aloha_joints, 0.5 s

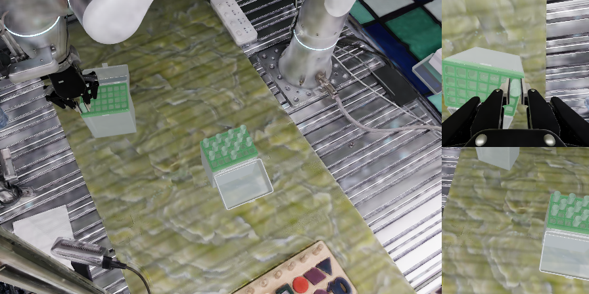R joints 0 -29 3 96 -2 34 -80, 650 -82 153, 0 0 -100, 99 -12 0, 14. Camera 615 528 1008, -23 -37 -90, -88 48 2
[-0.004, -0.500, 0.047, 1.673, -0.028, 0.601, -1.390, 0.15]

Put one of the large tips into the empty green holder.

[-0.005, -0.500, 0.048, 1.676, -0.030, 0.605, -1.390, 0.30]
